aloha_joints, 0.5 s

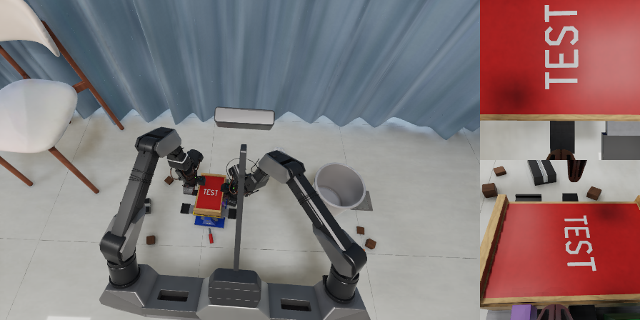R joints 42 145 -86 -17 2 -54, 292 60 189, 4 52 -85, 100 -6 1, 0. L joints -18 128 -67 -5 10 78, 325 214 189, 0 -1 -100, -100 5 0, 0. Camera -122 -13 1284, 49 1 -87, 6 -100 2
[-0.309, 2.232, -1.162, -0.093, 0.168, 1.364, 0.00, 0.726, 2.533, -1.498, -0.296, 0.030, -0.945, 0.00]

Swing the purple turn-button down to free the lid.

[-0.313, 2.283, -1.200, -0.101, 0.170, 1.360, 0.00, 0.754, 2.589, -1.396, -0.431, 0.010, -0.930, 0.00]
